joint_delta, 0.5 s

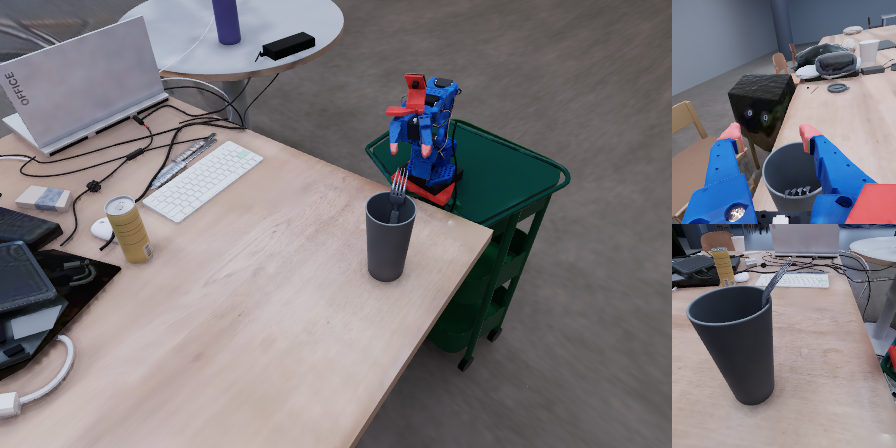R joints -24 -65 56 9 84, 207 95 243, 91 41 0, 40 -90 -15, 50. Camera 745 517 724, -49 -53 -69, -73 68 -1

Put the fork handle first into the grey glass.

done
